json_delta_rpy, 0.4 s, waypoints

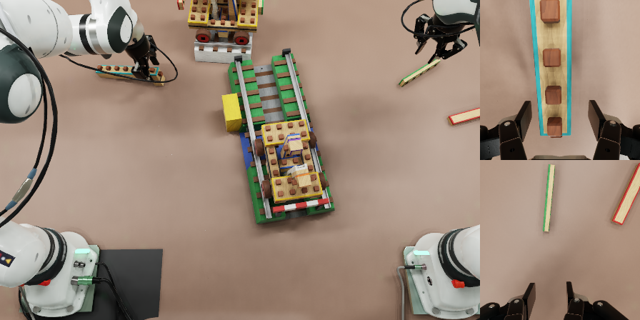R 519 -481 228, -6 -1 -100, -77 -64 5, 40. L 588 316 51, -3 -14 -99, 98 -19 0, 65. Camera -93 19 1035, 35 1 -94, 0 -100 -1

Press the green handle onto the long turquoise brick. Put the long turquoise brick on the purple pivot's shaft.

{"right": {"position": {"x": 47.6, "y": -40.9, "z": -89.4}, "rotation": {"roll": 0.2, "pitch": -1.8, "yaw": -4.4}}, "left": {"position": {"x": 3.8, "y": 47.1, "z": 4.1}, "rotation": {"roll": 12.7, "pitch": -1.7, "yaw": 0.4}, "grip": 0.75}}
